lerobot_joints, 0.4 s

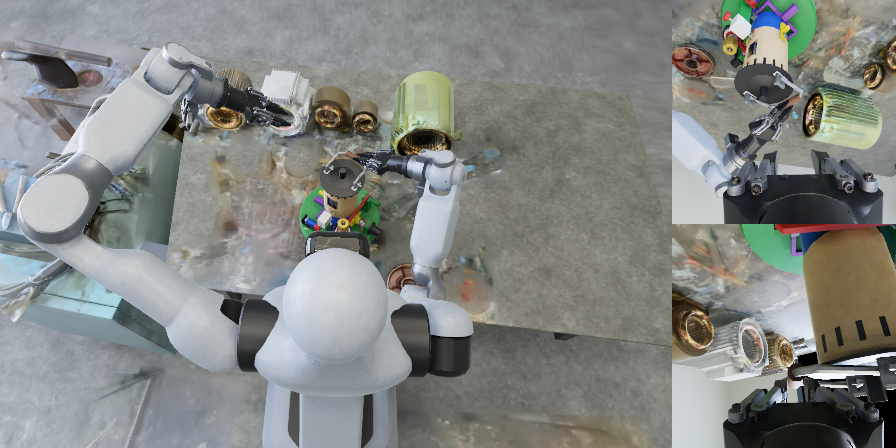R joints -32 88 39 97 148 47 86, 590 -57 281, 46 78 -42, -84 54 10, 18. L joints -84 -41 111 -82 91 -22 -63, 539 136 500, 21 -73 -65, 96 29 -2, 37. Camera -170 2 1291, 46 0 -89, 2 -100 1
{"right_j1.pos": -31.9, "right_j2.pos": 87.5, "right_j3.pos": 39.0, "right_j4.pos": 97.2, "right_j5.pos": 148.2, "right_j6.pos": 46.8, "right_j7.pos": 85.7, "right_grip.pos": 20, "left_j1.pos": -83.9, "left_j2.pos": -41.3, "left_j3.pos": 111.2, "left_j4.pos": -82.3, "left_j5.pos": 91.0, "left_j6.pos": -22.2, "left_j7.pos": -62.9, "left_grip.pos": 42}

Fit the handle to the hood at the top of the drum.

{"right_j1.pos": -32.0, "right_j2.pos": 87.7, "right_j3.pos": 39.0, "right_j4.pos": 97.1, "right_j5.pos": 148.1, "right_j6.pos": 46.6, "right_j7.pos": 85.6, "right_grip.pos": 35, "left_j1.pos": -83.9, "left_j2.pos": -41.3, "left_j3.pos": 111.2, "left_j4.pos": -82.3, "left_j5.pos": 91.0, "left_j6.pos": -22.2, "left_j7.pos": -62.9, "left_grip.pos": 43}
